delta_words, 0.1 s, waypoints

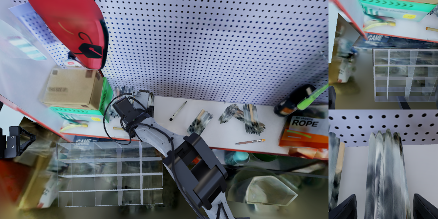R -93 651 369, 7 66 75, 99 1 -11, 59. L -396 408 138, -1 89 45, 100 -1 5, 98. Camera 706, 0 88 48, 100 0 0

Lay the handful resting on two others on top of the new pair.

R right 3 up 35 near 43 tipnear 2 tipright 1 open 1 L right 0 tipaway 0
